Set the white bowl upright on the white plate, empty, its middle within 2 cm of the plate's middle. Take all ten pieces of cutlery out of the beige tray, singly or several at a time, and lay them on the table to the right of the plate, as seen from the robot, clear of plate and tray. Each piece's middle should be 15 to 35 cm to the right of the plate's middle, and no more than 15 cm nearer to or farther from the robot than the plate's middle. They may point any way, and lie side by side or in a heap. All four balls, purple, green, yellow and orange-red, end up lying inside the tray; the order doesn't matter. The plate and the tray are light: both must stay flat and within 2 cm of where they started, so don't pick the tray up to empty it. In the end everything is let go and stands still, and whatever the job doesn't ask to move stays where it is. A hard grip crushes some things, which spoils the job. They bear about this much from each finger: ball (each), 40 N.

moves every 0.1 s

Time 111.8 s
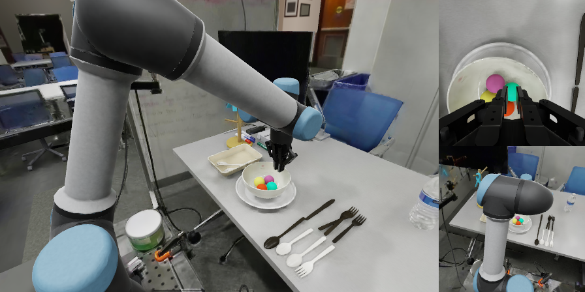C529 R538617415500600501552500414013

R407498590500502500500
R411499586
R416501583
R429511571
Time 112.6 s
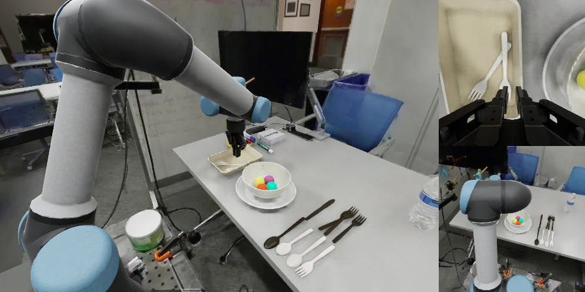C529 R506623448500600500550500413013

R491519512
R496512506
R499507503
R500503502
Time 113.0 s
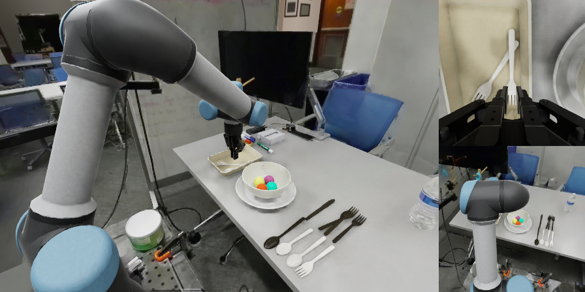C529 R504626451500600500550500413013

hold
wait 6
R503503501
R505506502
R510513504
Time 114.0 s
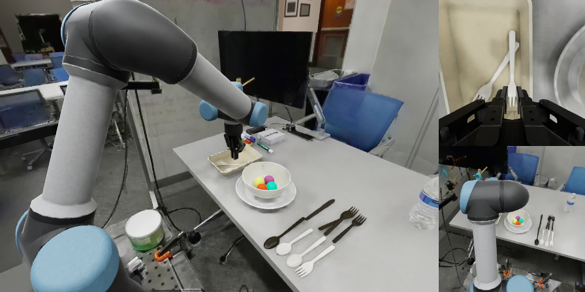C529 R504627451500600500550500413013

R514519505
R514522504
R512522503
R509521502
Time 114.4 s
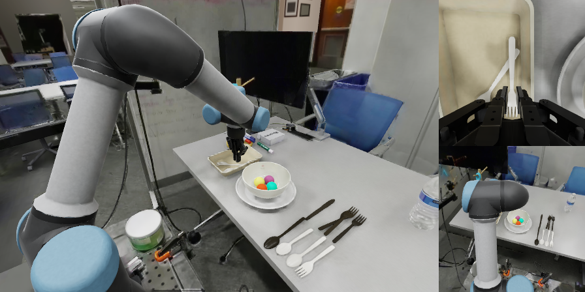C529 R507632452500600500550500413013

R506520501
R504519500
R503519499
R502519499
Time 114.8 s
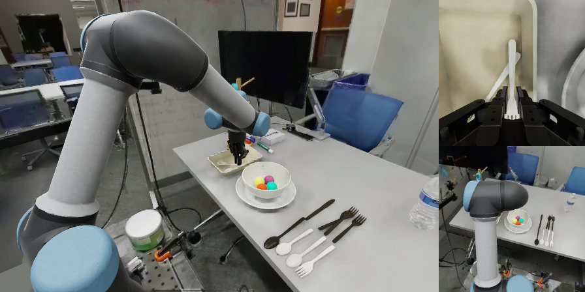C529 R508636453501600500550500413013

R501519498
R500516498
R499513498
R499509498
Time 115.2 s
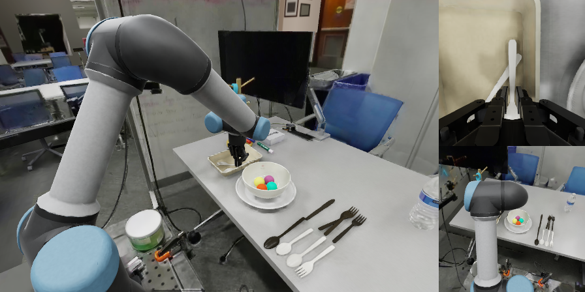C529 R508640453501600500550500413013

R499507498
R499505498
R499503498
R499502498
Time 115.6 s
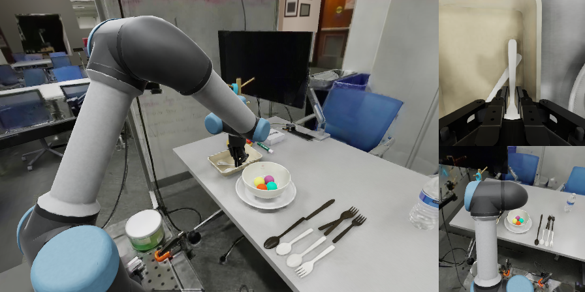C529 R508641453501600500550500413013

R499502498
R499502498
R499502499
hold
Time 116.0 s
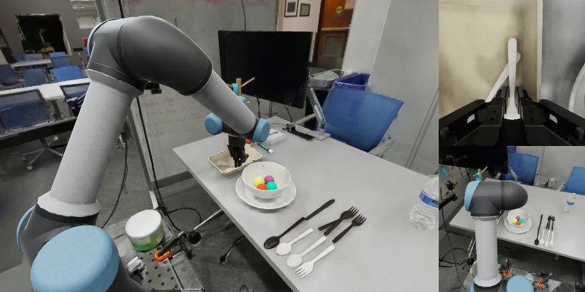C529 R508641453501600500550500413013

hold
hold
hold
R500500500500499501487
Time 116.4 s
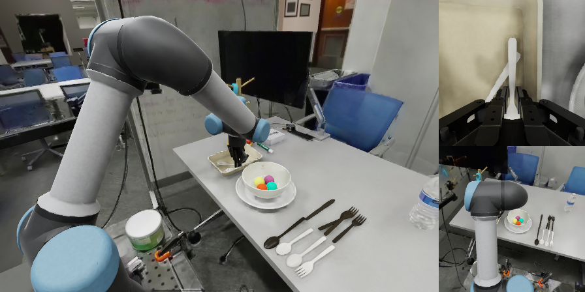C529 R508641453500600500550500413013

R500500500500499501487
R500500500500499501487
hold
R501499500500500500493
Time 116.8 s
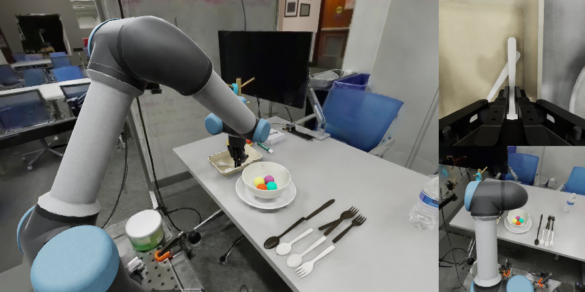C529 R507641453500600500551500414007

R501499500500500500493
R501494500500500500493
R501489500
R501475500
R501461500
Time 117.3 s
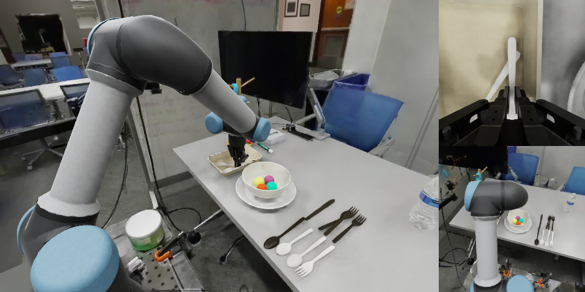C529 R507640452499600499551500414007

R503444499500499500493
R505431498500499501493
R513433490499498502493
R520438482499498502493
